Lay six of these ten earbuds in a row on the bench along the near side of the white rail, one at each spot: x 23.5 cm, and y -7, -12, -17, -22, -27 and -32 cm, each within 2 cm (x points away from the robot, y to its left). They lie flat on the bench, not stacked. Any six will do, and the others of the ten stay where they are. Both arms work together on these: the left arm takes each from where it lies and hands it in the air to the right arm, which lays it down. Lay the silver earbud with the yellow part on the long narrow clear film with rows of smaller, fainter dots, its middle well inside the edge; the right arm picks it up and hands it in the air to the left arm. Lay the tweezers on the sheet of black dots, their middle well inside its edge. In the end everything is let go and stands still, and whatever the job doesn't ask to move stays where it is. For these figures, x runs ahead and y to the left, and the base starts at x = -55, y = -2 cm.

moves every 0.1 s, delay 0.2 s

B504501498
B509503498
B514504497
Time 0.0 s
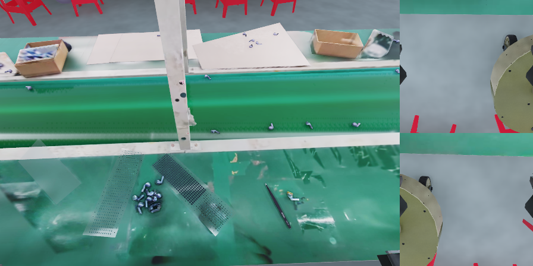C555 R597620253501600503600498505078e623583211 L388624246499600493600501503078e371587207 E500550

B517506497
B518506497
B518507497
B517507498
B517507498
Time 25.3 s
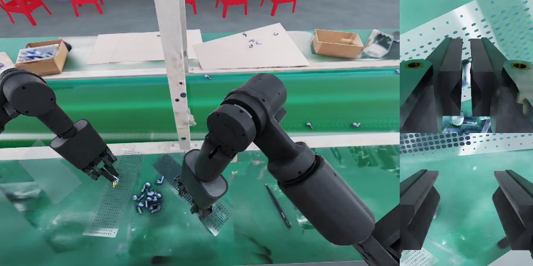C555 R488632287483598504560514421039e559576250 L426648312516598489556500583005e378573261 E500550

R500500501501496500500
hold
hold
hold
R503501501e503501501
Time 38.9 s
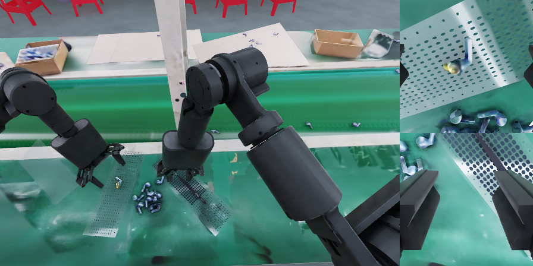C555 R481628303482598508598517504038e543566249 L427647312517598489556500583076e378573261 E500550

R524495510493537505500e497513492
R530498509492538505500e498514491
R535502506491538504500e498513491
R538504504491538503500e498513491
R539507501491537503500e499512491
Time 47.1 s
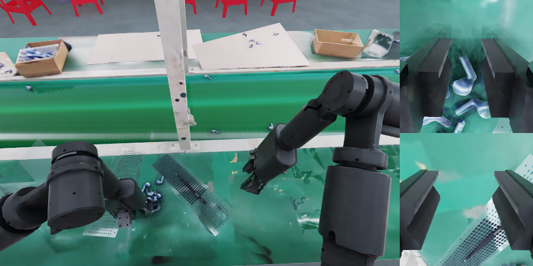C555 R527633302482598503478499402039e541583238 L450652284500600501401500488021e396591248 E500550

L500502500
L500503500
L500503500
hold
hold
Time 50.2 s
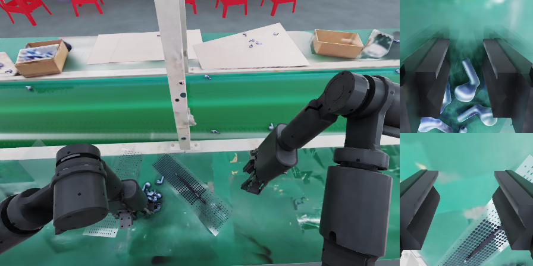C555 R528633302482598503478499403039e541583237 L451654284501600501401501488023e396592248 E500550

B501501506
L499500500 B501501507
B501501508
B501501506
hold
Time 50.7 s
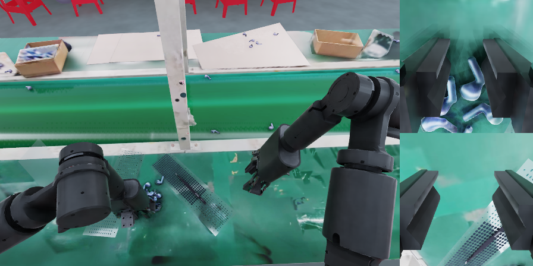C555 R529633302482598503477499403039e541583237 L451654284501600501401501489023e397592248 E500550

hold
hold
hold
hold
L500499500500500500483
L500499500500500500483
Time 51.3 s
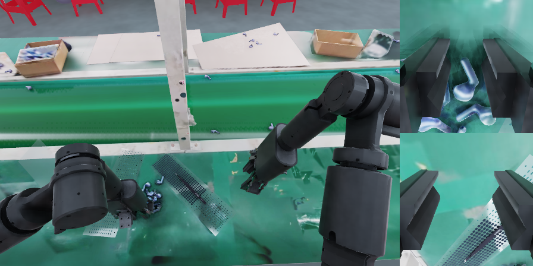C555 R528633302482598503478499403039e541583238 L450654284501600501401501488023e396592247 E500550

L500500500500500500491
hold
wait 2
L500494500
L500488500
L500486500
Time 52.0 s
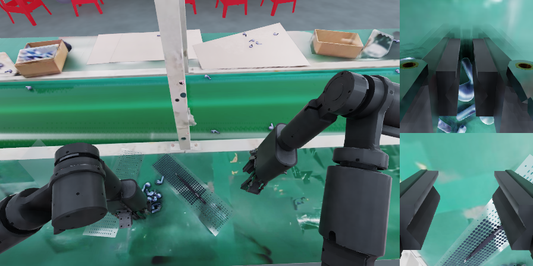C555 R528633302482598503478499403039e541583238 L450653284501600501401501488008e396592248 E500550

L500485500
L500491500
L500497500500477500500
L500500500500453500500
L501501499499448500500
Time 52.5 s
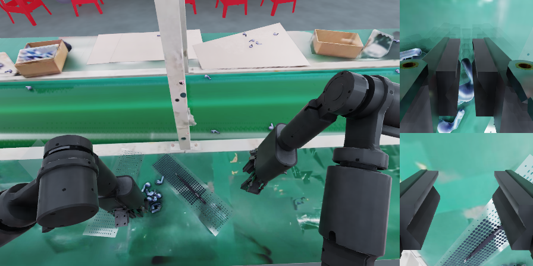C555 R528633302482598503478499403039e541583238 L450647284500600501402500481008e398591248 E500550

L501500499500448500500
L501500500500448500500e508504493
L500500500500448500500e504502496
L500500500500449500500
L500500500500448500500
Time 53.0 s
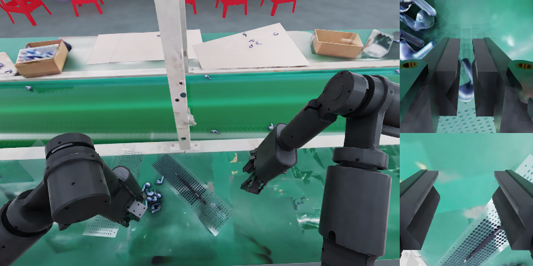C555 R527633302482598503478499403039e541583238 L450647283500600500464500407008e406594242 E500550

L500500499500447500500e512503490
L500500500500448500500e508502493
L500500500500449500500
L501500500500449500500
L501500499500448500500
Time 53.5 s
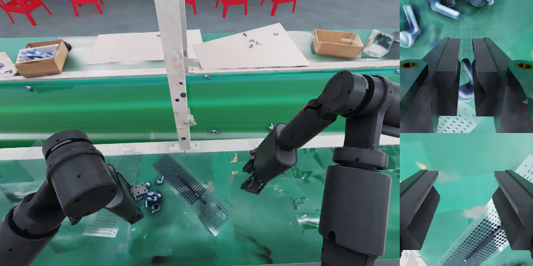C555 R527633303482598503478499403039e541583238 L450647284500600500561500421008e412596237 E500550

L500500500500448500500
L500500500500448500500
L500500500500449500500
L500500500500449500500
L500500500500449500500
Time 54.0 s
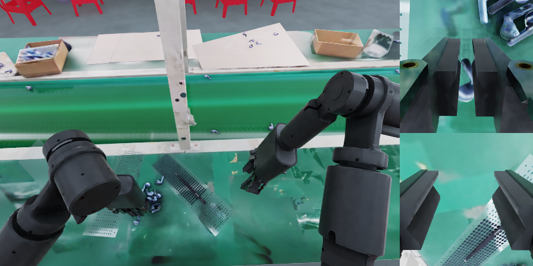C555 R527633303482598503478499403039e541583238 L451647284501600500599499513008e415596235 E500550

L500500499500448500500
L499500500500448500500
L500501500500472500500e496500503
L500500500500496500500
hold
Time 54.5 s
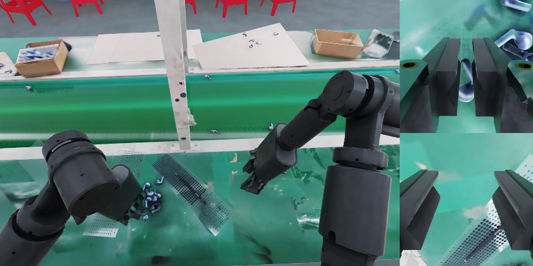C555 R527633303482598503478499403039e541583238 L451647284501600500548499588008e415596235 E500550

hold
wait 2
L506500502e500498503
L519497508501499497500e499492510
L534494513501497494500e496486518
L545492514500495492500e495479526
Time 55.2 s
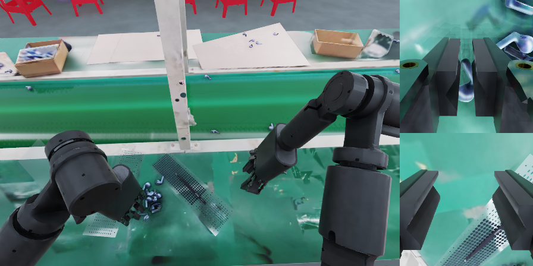C555 R527633303482598503478499403039e541583238 L453647284502600500545499589008e414595237 E500550

L547491512499492492500e495475528
L543491508497490493500e495473527
L536492504495490493500e496474524
L526493503495491495500e496478518
L515496501497494497500e498486511
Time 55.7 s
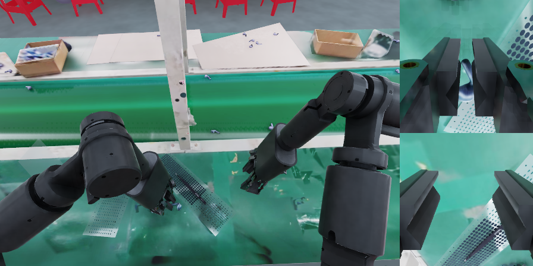C555 R527633303482598503478499402039e541583238 L476643289516599498531497595008e412584249 E500550

L505498501e499495504
hold
hold
hold
hold
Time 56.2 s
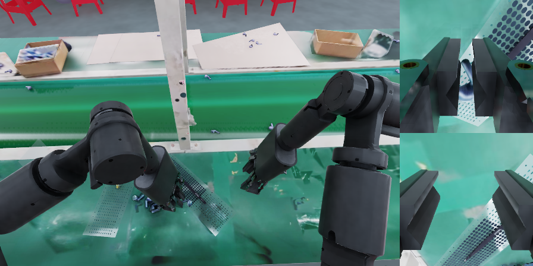C555 R527633303482598503478499402039e541583238 L481641290520598496524499597008e411579254 E500550

R495499501e500500500
R481497502501500500500e500500499
R466496500503499500500e501502497
R453497495503498501500e502504496
R447501488e503504497
R446505479e504504497
R450509472499499500500e504505496
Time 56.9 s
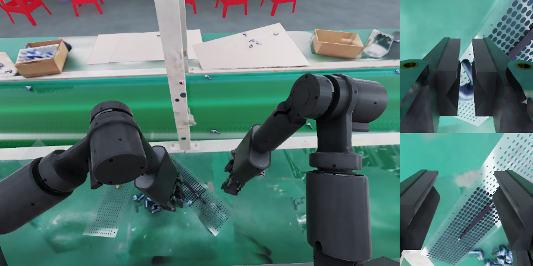C555 R511632301481598506477501403039e541584237 L481641290520598496524499597008e411579254 E500550

R460512470498500499500e504504497
R472511474498500499500e504503498
R485507484e502502499
R495503494e501501500
hold
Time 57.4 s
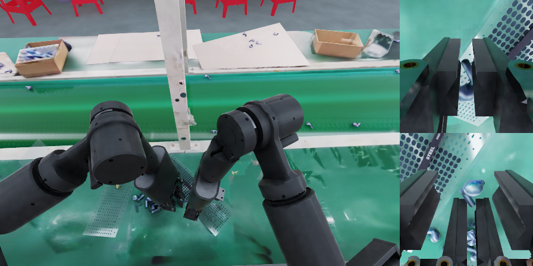C555 R489637288482598503477499403039e543586235 L481641290520598496524499597008e411579254 E500550

hold
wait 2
L501494500
L502488499
L502487499
L502493500e496491508
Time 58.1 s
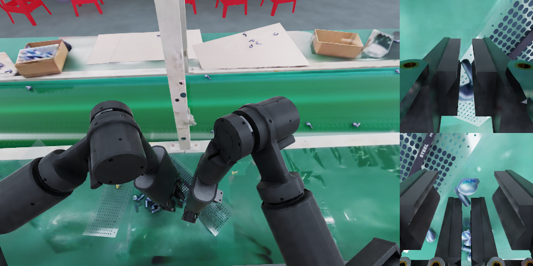C555 R489637287482598503477499403039e543586235 L481641290519598496524500597008e411578254 E500550

Le494493506
hold
hold
hold
R500500500500500500495
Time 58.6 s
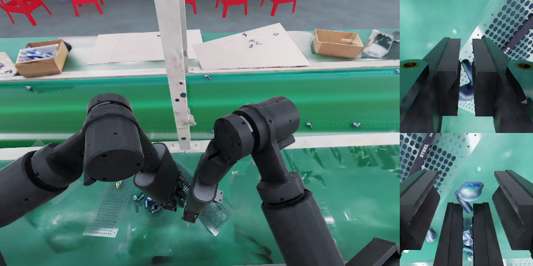C555 R489637287482598503477499403039e543586235 L483637289520598495524500597008e411576256 E500550

R500500500500500500495
R500500500500500500494
R500500500500500500494
R500500500500500500494
R500500500500500500494
R500500500500500500494
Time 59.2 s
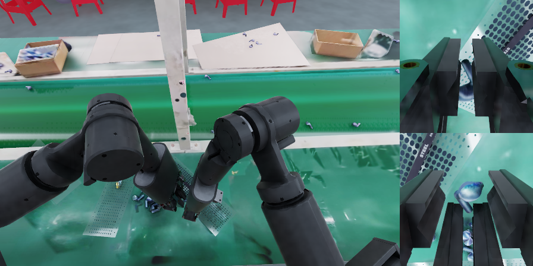C555 R489637287482598503477499403029e543586235 L483637289520598495524500597008e411576256 E500550

R500500500500500500495
R500500500500500500494
R500500500500500500494
R500500500500500500495
R500500500500500500494
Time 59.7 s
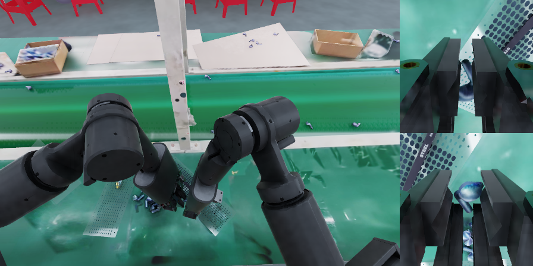C555 R489637287482598503477499403020e543586235 L482637289520598495524500597008e411576256 E500550

R500500500500500500495
R500500500500500500495
R500500500500500500507
hold
hold
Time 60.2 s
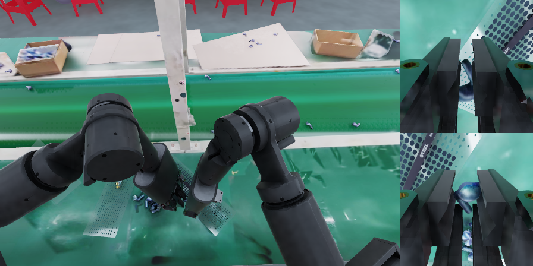C555 R489637287482598503477499403015e543586235 L482637289520598495524500597008e411576256 E500550

hold
L500500500500500500540
L500500500500500500540
L496495500500500500540
L493489501500500500540
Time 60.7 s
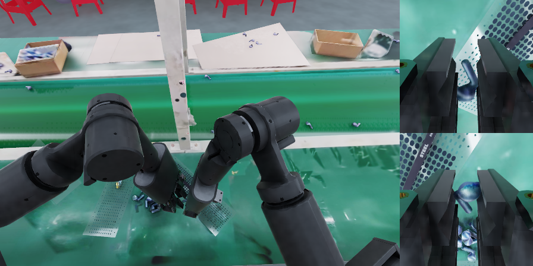C555 R489637287482598503477499403015e543586235 L482637289520598495524500597025e410575256 E500550

L493488502500500500530e491491508
L495492502500500500519e491491508
L498497501500500500507
hold
hold
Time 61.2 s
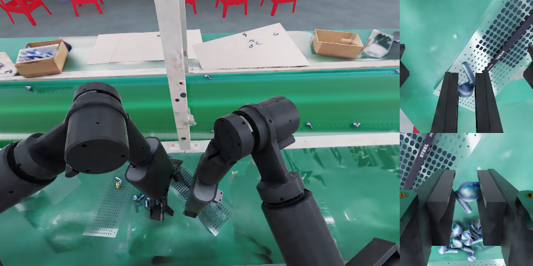C555 R489637287482598503477499403015e543586235 L480633290519598495524500597075e407573259 E500550

hold
R501501503e500498502
R505504513500500499500e501495506
R511508525500501498500e503491512
R515510534e505487516
R520511541501501499500e506484519
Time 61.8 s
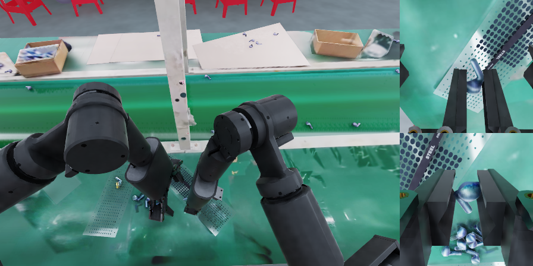C555 R490639291482598503477499403015e544584237 L480633290520598495524500597076e407573259 E500550

R523512545501502498500e507480521
R525511546e508476524
R525509543e508475523
R524507539e509474522
R520505533501500501500e509474519
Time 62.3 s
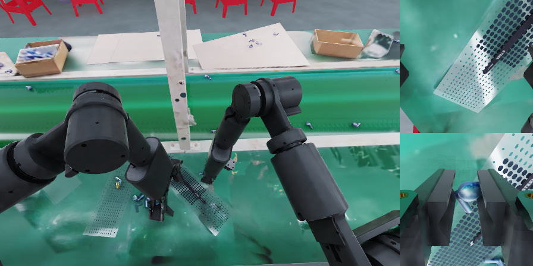C555 R502645313485599504475500403015e547575247 L480633290520598495524500597076e407573259 E500550

R516503528501499502500e509477516
R513502523501498502500e508476515
R509499517501498502500e507480512
R505498511e505485508
R502499506500499501500e502490505
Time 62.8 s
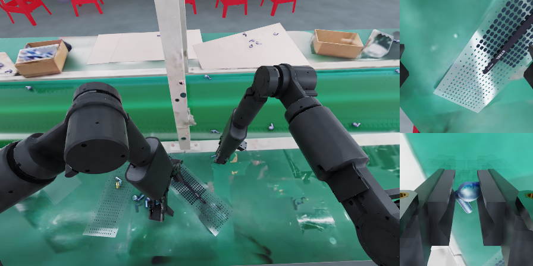C555 R511647328482598505477501403015e552562256 L480633290520598495524500597076e407573259 E500550

R500499503e501497502
hold
hold
hold
hold
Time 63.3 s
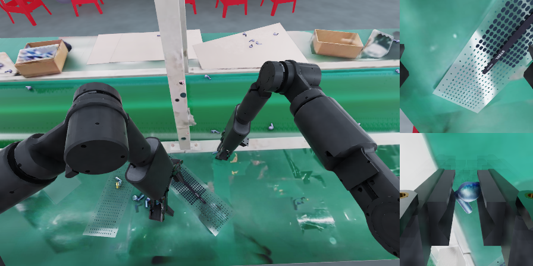C555 R512647331481598505479501402015e553558259 L480634290520598495524500597076e407574259 E500550

Re500506498 L498501502500498500500e501502499
Re500506498 L491503508501493501500e502509495
L481508514502486503500e504516488
L471512515501480504500e507522482
L462515514500475505500e507524478
L453519510499472507500e508524476
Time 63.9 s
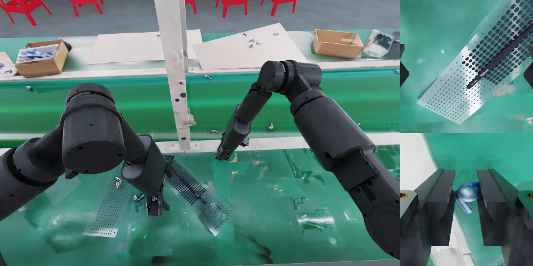C555 R512647331481598505479501402015e553559259 L473635295517599500508498600076e408579256 E500550

L449521502498472508500e507523475
L451521494497473508500e506519476
L459518489496479506500e505515480
L474511492497488504500e503507488
L490505496499495502500e501501495
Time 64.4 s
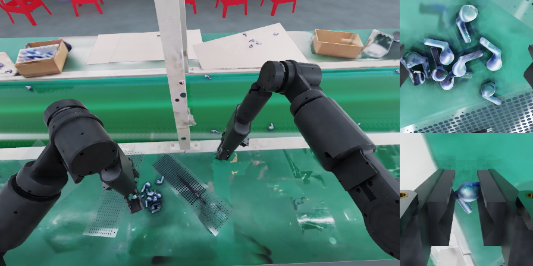C555 R512647331481598505479501402015e553559259 L449645298503600502460499592076e412591245 E500550

hold
hold
hold
hold
R500503500e501505499 L501503500500500500460
R501505500e502505499 L501505500500500500460
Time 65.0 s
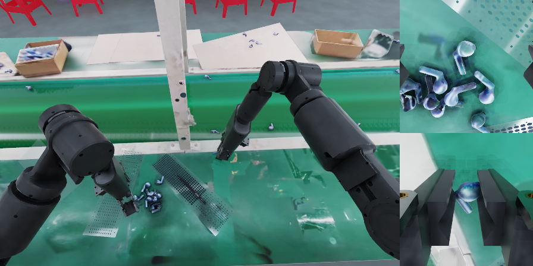C555 R512647331481598505479501402015e553559259 L444646296501600501453500588076e412593242 E500550

R500507500 L501506500500500500466
R500505500 L501505499500500500486
R500503500 L501505499
R500503500 L501505500500500500505
R500503500 L500504500
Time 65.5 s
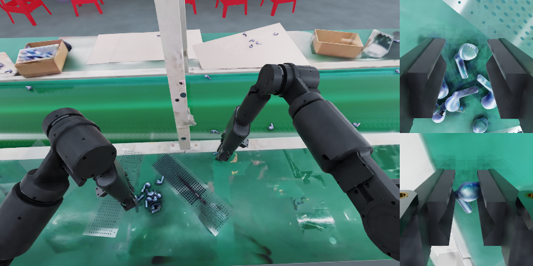C555 R512649331481598505479501402015e553560259 L444648296501600501453500588030e412594242 E500550

R501503500 L500504500
R500503500 L500503500
R500503500e504495501 L500503500e503498496
Re504495502 L500503500e503498496
L500503500
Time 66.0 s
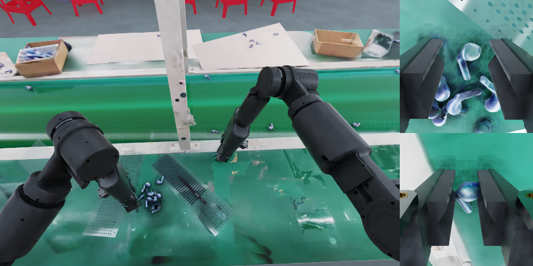C555 R512650330481598505479501402015e553560259 L445650296500600501453500588032e412595241 E500550

R500501501 L500503500
R500502500 L500502500
L500503500
R500501501 L500503500
R500502500 L500503500
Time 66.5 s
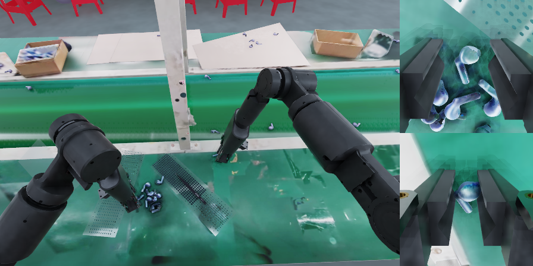C555 R512651330481598505479501402015e554559260 L445651296500600501453499588032e413595241 E500550

R500502500 L500503500
L500503500
L500503500
Re501495501
Re501495501
